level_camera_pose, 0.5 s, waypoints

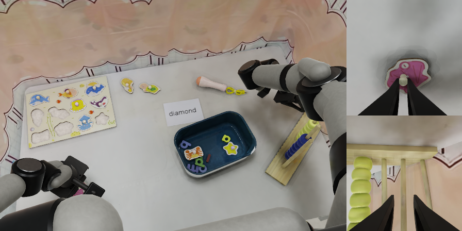R 400 784 446, 66 65 -38, 52 -3 86, 24. L -278 844 217, 1 100 1, -49 1 -87, 10. Camera 871, 0 88 47, 100 0 0
R600696362566565462552497586024 L431711304501600501451501413010

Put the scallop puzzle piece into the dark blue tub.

R600696362566565463552496585025 L429703304501600500451500413006
